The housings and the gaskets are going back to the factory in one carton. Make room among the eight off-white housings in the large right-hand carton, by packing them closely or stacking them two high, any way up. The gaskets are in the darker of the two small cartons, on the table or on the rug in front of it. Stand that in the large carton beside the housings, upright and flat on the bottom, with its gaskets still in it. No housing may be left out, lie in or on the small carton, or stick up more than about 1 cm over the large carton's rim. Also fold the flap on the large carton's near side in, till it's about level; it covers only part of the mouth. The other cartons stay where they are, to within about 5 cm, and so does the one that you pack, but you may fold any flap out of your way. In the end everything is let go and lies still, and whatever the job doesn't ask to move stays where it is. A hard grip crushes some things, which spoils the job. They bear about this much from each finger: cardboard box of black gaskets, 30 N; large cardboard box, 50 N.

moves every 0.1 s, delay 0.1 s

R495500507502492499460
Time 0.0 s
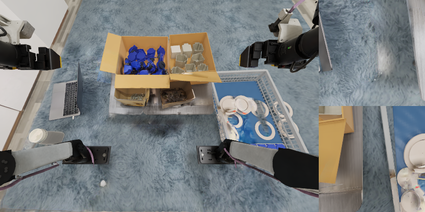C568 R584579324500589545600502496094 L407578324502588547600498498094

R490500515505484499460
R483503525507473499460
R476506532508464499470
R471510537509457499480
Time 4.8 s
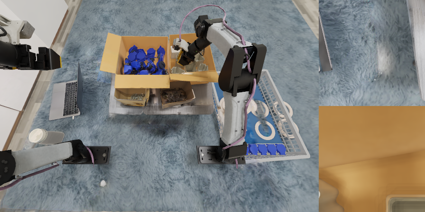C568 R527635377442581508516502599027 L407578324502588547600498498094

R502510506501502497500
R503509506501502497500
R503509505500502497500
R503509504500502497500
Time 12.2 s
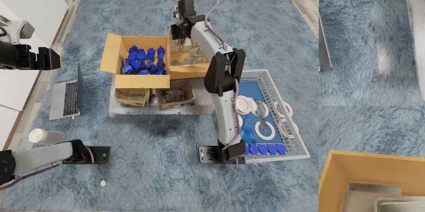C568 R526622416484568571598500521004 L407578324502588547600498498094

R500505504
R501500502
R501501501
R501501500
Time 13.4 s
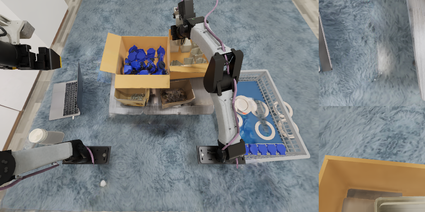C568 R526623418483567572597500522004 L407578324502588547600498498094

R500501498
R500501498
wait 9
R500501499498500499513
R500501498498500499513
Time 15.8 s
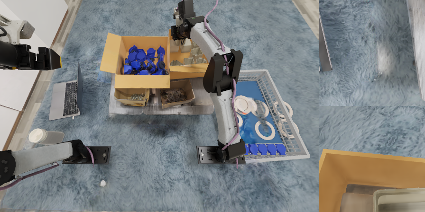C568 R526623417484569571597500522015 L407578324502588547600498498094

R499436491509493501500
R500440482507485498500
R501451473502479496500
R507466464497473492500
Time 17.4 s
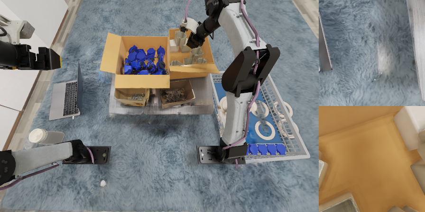C568 R539613384459587529526481595015 L407578324502588547600498498094

R509498464496473492500
R504515469492478494500
R501527474489482494500
R499536479487487494500
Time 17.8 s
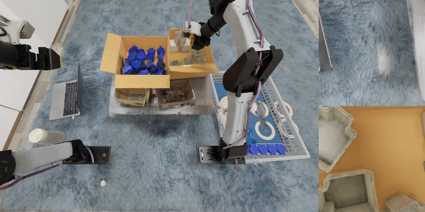C568 R542614379460590519502480598015 L407578324502588547600498498094

R498538481487489494500
R499534483488491495500
R497529484489492495500
R497517484492494497500
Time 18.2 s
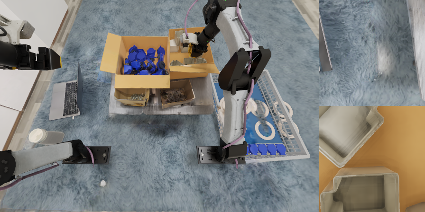C568 R542626377464593508493489599015 L407578324502588547600498498094

R497505484495496498500
R498497480495498499500
R498491479497499499500
R498482480499499500500
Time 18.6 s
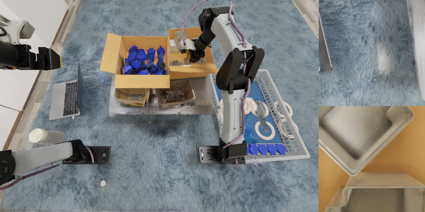C568 R542634374466594501491496599015 L407578324502588547600498498094

R498476481
R498476482501499501500
R498480480
R498483479498499500500
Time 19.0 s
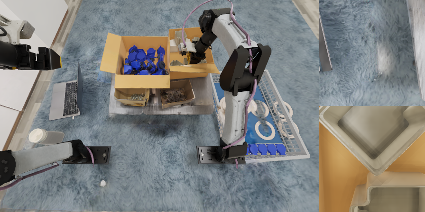C568 R542632371466594502490495599015 L407578324502588547600498498094

R498484478
R498483477
R498482475498499500500
R499483472496500500500
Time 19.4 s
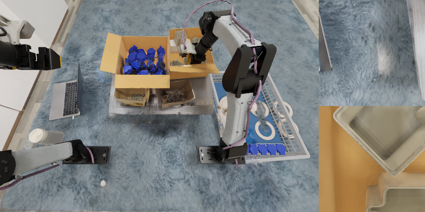C568 R542632369466594503490494599015 L407578324502588547600498498094

R499484468495500500500
R499487465493500499500
R499490463491499499500
R499491469491500499500
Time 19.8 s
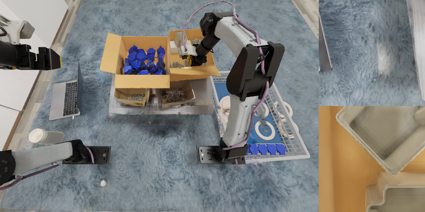C568 R542631365466594503489493599015 L407578324502588547600498498094

R499491472492500500500
R499491475492500500500
R499490475492500500500
R499490475492500500500
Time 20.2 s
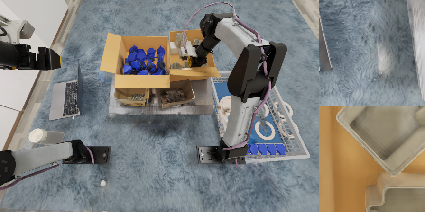C568 R542631364466594503489493599015 L407578324502588547600498498094

R499490475492500500500
R499490476492500500500
R499492480492500500500
R500495484493500500500
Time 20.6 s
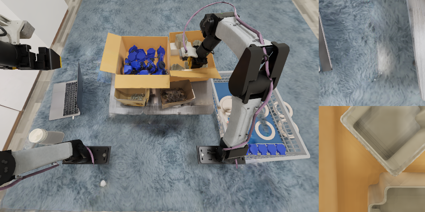C568 R542629361467594500489496599015 L407578324502588547600498498094

R500497489495500500500
R500498494
R499498498
hold
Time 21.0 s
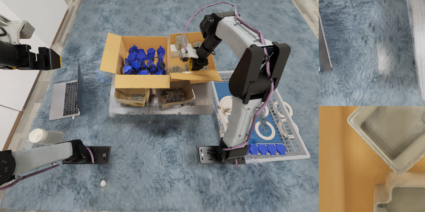C568 R542629358467594496489501599015 L407578324502588547600498498094

R499498501
R499498502
R499498503
R499499502
R499499503
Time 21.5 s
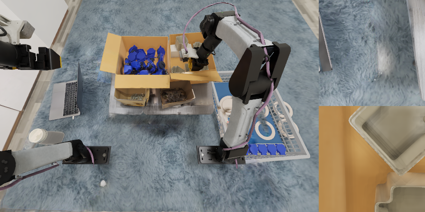C568 R542628357467594495489501599015 L407578324502588547600498498094

R499500503
R499500503
R500500503
R500500503
R500500503
R500500503
R500500503
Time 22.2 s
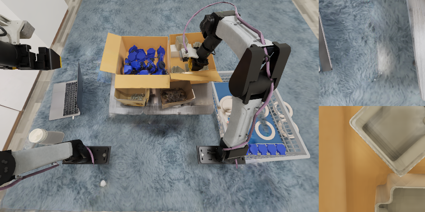C568 R542628357467594495489501599015 L407578324502588547600498498094

R500500506499501503507
R500500510498501506507
R500501516497502509500
R501510519495501511500
R505519522493502512500
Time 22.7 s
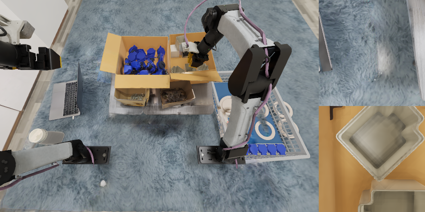C568 R540623363459591498490497599022 L407578324502588547600498498094

R506521524494502514500
R507521524496502513500
R506520523498501512500
R503523518499500508500
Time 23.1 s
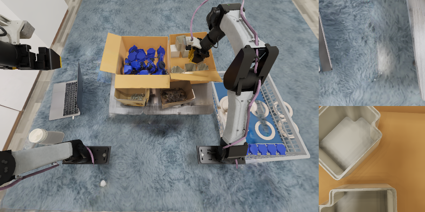C568 R542625371448586499494497600022 L407578324502588547600498498094

R500528513499500505500
R497532505498499502500
R495535504
R496538501497499500500
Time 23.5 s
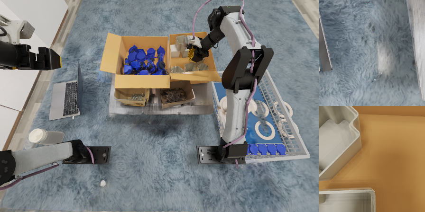C568 R542629373445584499495498600022 L407578324502588547600498498094

R495534500497499500500
R496525501
R498521501
R500518502
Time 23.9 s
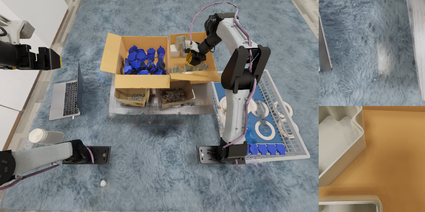C568 R540634373445584497493499600022 L407578324502588547600498498094

R501516502
R501516501
R501516501
R501515500
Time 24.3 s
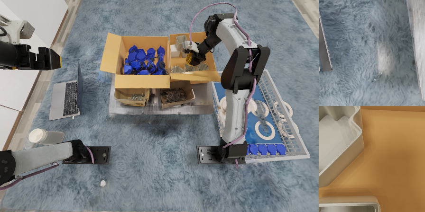C568 R540635373445584498493499600022 L407578324502588547600498498094

R501513500
R501510500
R501507500
R501503500
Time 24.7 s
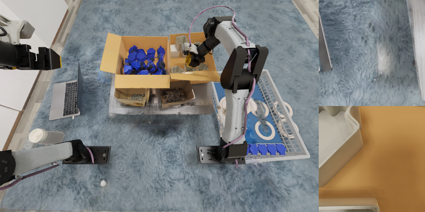C568 R540638373445584496493500600022 L407578324502588547600498498094

hold
hold
hold
hold
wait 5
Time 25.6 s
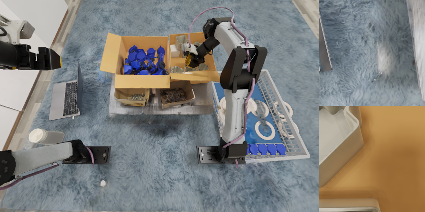C568 R540638373445584496493500600022 L407578324502588547600498498094

hold
hold
hold
hold
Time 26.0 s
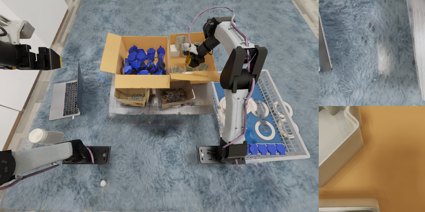C568 R540638373445584496493500600022 L407578324502588547600498498094

R500500500500500500484
R500500500500500500484
R500500500500500500492
hold
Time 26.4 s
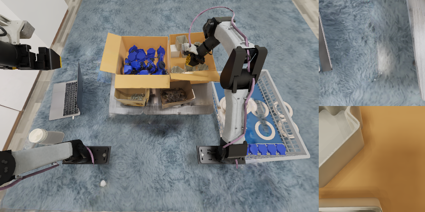C568 R540638373445583496493500600003 L407578324502588547600498498094

hold
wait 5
R501490497498500500500
R502481494497501500500
R503465499498504501500
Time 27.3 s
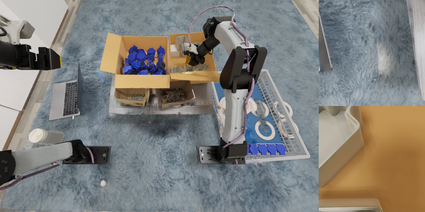C568 R540636373445583496493500600003 L407578324502588547600498498094

R503454502500508501500
R505441509503518502500
R507435511503526503500
R510441514504531503500
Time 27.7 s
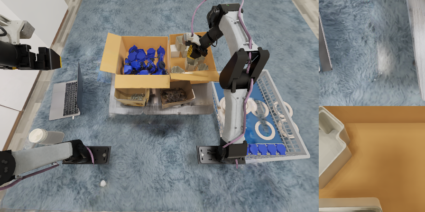C568 R540624376444583504505499600003 L407578324502588547600498498094

R512442521508533502500
R517456524508536502500
R521472528507539501500
R525487529505540500500
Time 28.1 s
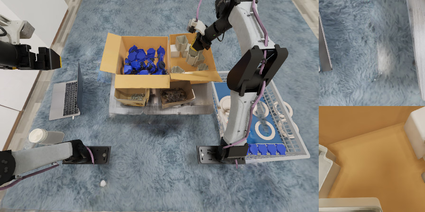C568 R543612379446581521536500593003 L407578324502588547600498498094

R527490531505541499500
R526487531506541499500
R525483529507541499500
R525479528508541499500
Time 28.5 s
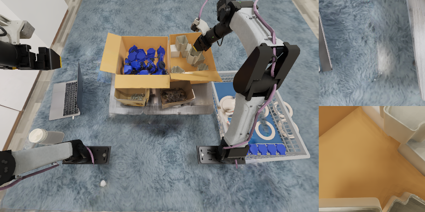C568 R548618384457584534568505574003 L407578324502588547600498498094

R524478527508541498500
R524478526508540498500
R523480524508538497500
R519482523507532497500
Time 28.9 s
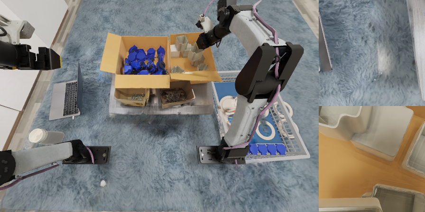C568 R555619389474586544589505544003 L407578324502588547600498498094

R517483523507527497500
R515485529508520497500
R514490536508514497500
R513497536506510497500
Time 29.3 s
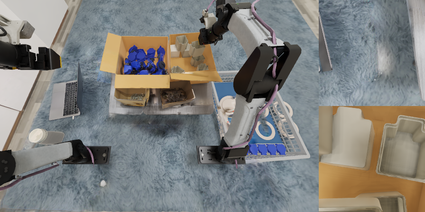C568 R557616395484584551596503526003 L407578324502588547600498498094

R513501532504508497500
R511499527504506497500
R509494526506505497500
R506494523507505497500
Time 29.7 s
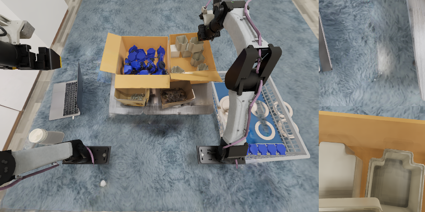C568 R558619404485584552597503523003 L407578324502588547600498498094

R502496521507504497500
R500502516506504497500
R499505515506503497500
R497506512505503497500
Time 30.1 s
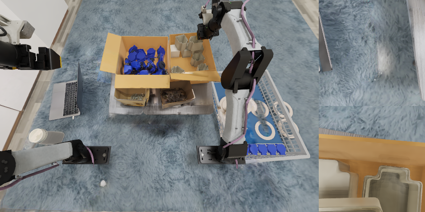C568 R558621406486584553598503521003 L407578324502588547600498498094

R496509511505502497500
R498506511505502497500
R501503511505503497500
R502497511506503497500
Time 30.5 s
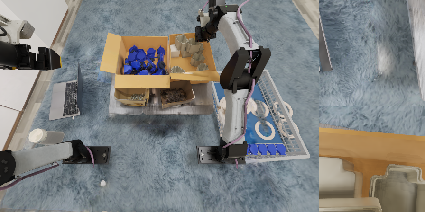C568 R556624406486584552598503522004 L407578324502588547600498498094

R503497511506503497500
R503497511506503497500
R502497511506503497500
R502497511506502497500
R502497509505502498500
R502497508504502498500
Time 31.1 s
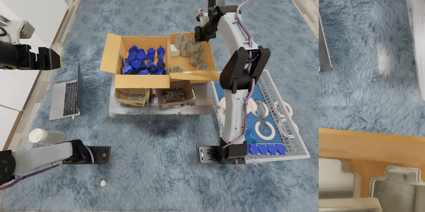C568 R556624407487584553598502521003 L407578324502588547600498498094

R502497507504502498500
R503497507504502499500
R503497507503502499500
R503497506503502499500
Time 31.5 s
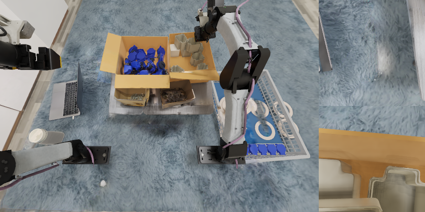C568 R556624408488583554598501521003 L407578324502588547600498498094

R503497505503501499500
R503497505503501499500
R502498505
R502498504
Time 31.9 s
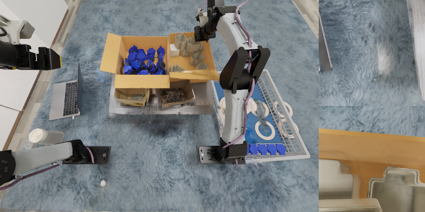C568 R556624408488583555598500521003 L407578324502588547600498498094

R502497504
R502497504
R505494501
R507490498
R510489497
R512489496500501499500
R511487498
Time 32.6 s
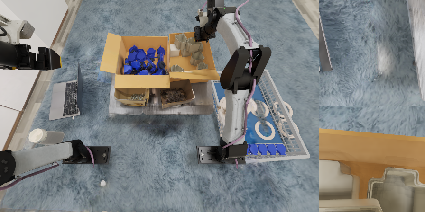C568 R556624408488582556598500521003 L407578324502588547600498498094

R512485499500500499500
R510485503501499500500
R507489505502498501500
R501493507502498501500
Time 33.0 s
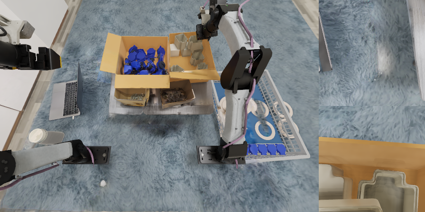C568 R558621410490581558598499519003 L407578324502588547600498498094

R498497507502497500500
R497499505502497500500
R497501501500497500500
R497502499500497501500
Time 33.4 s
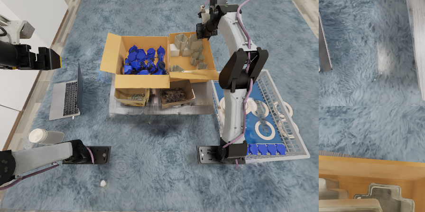C568 R558622412490580559598498519003 L407578324502588547600498498094

R496506497498497500500
R497506496498497500500
R497500496499497500500
R497500496499497501500
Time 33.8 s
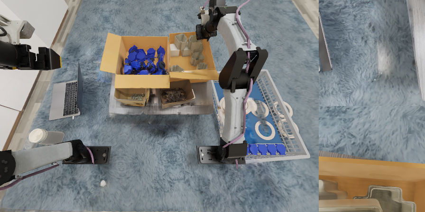C568 R558623412490580559598498519004 L407578324502588547600498498094

R497500495498497501500
R497500493497497500500
R497500493497497500500
R498500493497497500500
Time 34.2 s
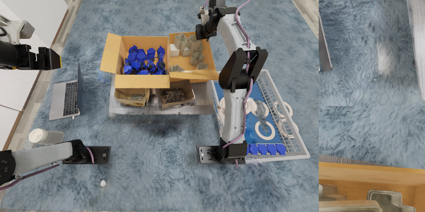C568 R558624413490579560598498519004 L407578324502588547600498498094

R498500493497497500500
R498500493497498500500
R498500493497498500500
R499500494
R499499495
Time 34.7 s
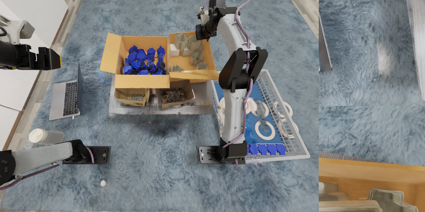C568 R558624412489580559598498520004 L407578324502588547600498498094

R499499496
R500499498
hold
hold
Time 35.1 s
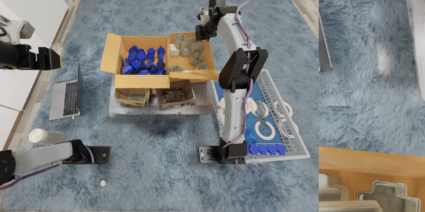C568 R558624411489582557598499521004 L407578324502588547600498498094

R500498502
R500498503
R500499503
R500498503
R500498503
R500498503
R500498503
R500498503
R500498503
R500499503502500500521
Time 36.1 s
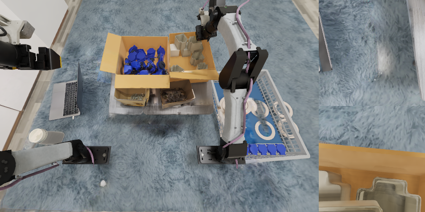C568 R558624410489582556598499521004 L407578324502588547600498498094

R500498503502500500521
R500498503502500500513
R500499502
hold
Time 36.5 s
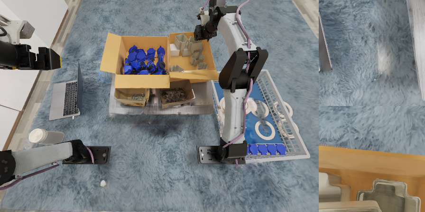C568 R558623411488581557598499521023 L407578324502588547600498498094

hold
hold
hold
R500485499502500500500
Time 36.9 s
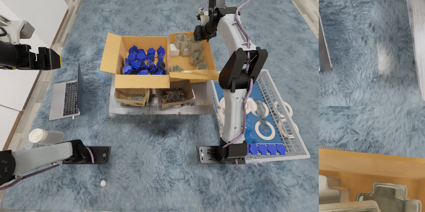C568 R558625411488581557598499521023 L407578324502588547600498498094

R500473498505500501500
R500463497506500501500
R500454496508500500500
R498450491507497499500
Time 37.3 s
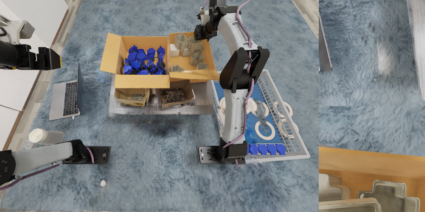C568 R558620411488580559598498521023 L407578324502588547600498498094

R496454484504494498500
R489467467496486495500
R482481451488479492500
R475492436482473490500
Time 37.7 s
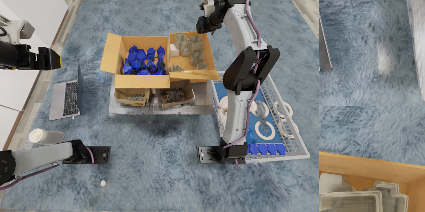C568 R556609405486579560595494529023 L407578324502588547600498498094

R471497427478469488500
R471500425477468488500
R473503425477468488500
R477502436480473490500
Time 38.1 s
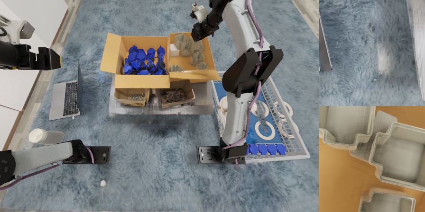C568 R546610387482591538582492557023 L407578324502588547600498498094

R481499445484477492500
R486494460489484495500
R490493471493489497500
R497491481496494499500
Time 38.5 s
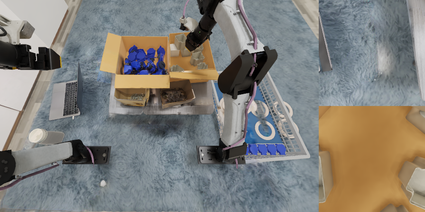C568 R540612376483596523569495573023 L407578324502588547600498498094

R501490486498497500500
R502490488
R502492489
R502494491
